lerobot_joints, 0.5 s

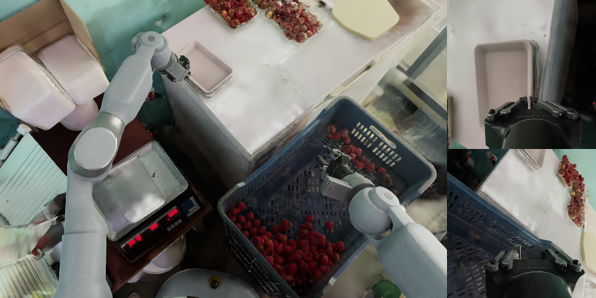R joints -91 -34 49 118 54 -22 -13, 547 -254 385, 69 23 -68, 72 -20 66, 30. L joints 153 72 -88 -25 -23 -23 56, 807 222 256, 39 -18 -90, -77 48 -43, 5. Camera 156 -39 1283, 36 7 -93, 20 -98 0
{"right_j1.pos": -90.6, "right_j2.pos": -34.2, "right_j3.pos": 48.8, "right_j4.pos": 117.8, "right_j5.pos": 54.4, "right_j6.pos": -22.3, "right_j7.pos": -13.3, "right_grip.pos": 30, "left_j1.pos": 152.8, "left_j2.pos": 71.9, "left_j3.pos": -88.1, "left_j4.pos": -24.9, "left_j5.pos": -22.6, "left_j6.pos": -23.2, "left_j7.pos": 55.7, "left_grip.pos": 5}

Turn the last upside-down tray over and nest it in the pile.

{"right_j1.pos": -90.6, "right_j2.pos": -34.2, "right_j3.pos": 48.8, "right_j4.pos": 117.8, "right_j5.pos": 54.4, "right_j6.pos": -22.3, "right_j7.pos": -13.3, "right_grip.pos": 30, "left_j1.pos": 152.4, "left_j2.pos": 71.6, "left_j3.pos": -88.0, "left_j4.pos": -25.6, "left_j5.pos": -22.3, "left_j6.pos": -22.8, "left_j7.pos": 55.2, "left_grip.pos": 13}
